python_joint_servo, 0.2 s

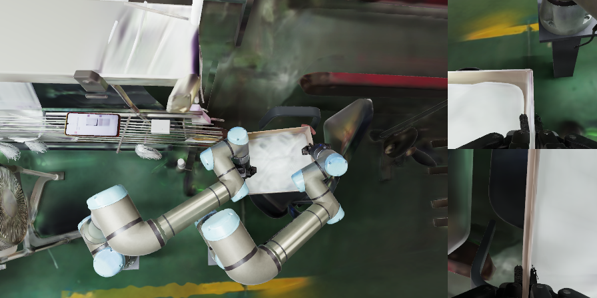R joints 30 -87 104 -130 -73 -67, 479 -644 658, 43 -15 -89, -15 96 -24, 6. L joints 30 -62 76 -102 -120 -55, 332 -327 595, -46 -21 -86, 0 97 -23, 6. Camera 232 -97 1800, 20 -12 -97, -3 -99 11
right.servo_j([0.531, -1.513, 1.819, -2.260, -1.274, -1.174])
right.gripper.move(0.006)
left.servo_j([0.523, -1.088, 1.333, -1.774, -2.099, -0.964])
left.gripper.move(0.006)

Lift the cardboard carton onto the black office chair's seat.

right.servo_j([0.503, -1.431, 1.746, -2.224, -1.237, -1.132])
right.gripper.move(0.000)
left.servo_j([0.525, -0.976, 1.102, -1.571, -2.052, -0.908])
left.gripper.move(0.000)
